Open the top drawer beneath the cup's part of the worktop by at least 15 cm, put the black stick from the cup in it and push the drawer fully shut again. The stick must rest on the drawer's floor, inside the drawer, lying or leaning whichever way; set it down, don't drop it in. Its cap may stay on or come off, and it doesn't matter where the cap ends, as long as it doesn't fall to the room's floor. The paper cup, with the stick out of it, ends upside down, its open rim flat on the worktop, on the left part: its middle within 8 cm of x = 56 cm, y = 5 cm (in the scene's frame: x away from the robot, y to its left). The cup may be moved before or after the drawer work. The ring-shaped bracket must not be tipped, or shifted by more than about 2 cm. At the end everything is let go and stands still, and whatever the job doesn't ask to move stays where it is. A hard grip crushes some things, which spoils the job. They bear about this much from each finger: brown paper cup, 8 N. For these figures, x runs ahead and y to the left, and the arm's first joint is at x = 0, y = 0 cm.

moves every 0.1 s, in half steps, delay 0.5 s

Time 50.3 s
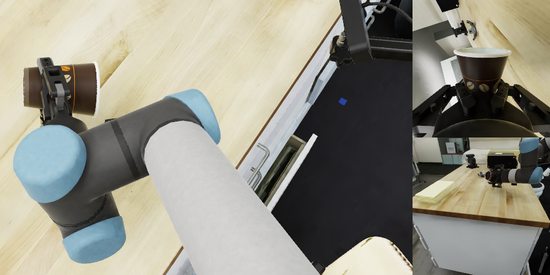C568 R434667345460521589456581461067

R502498501486508531500
hold
hold
hold
R502496501
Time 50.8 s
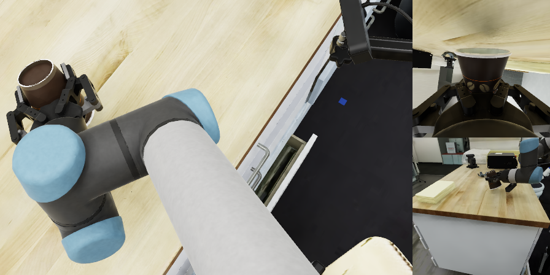C568 R434667345460521589409499459067

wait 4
R503508499
R504518495
R504518495
R504520495
R504520495
R503522492
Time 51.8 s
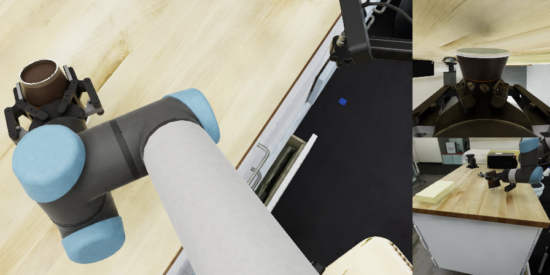C568 R434667345461521589408500460067

R503520492
R503520491
R503520491
R504516489
R505514487
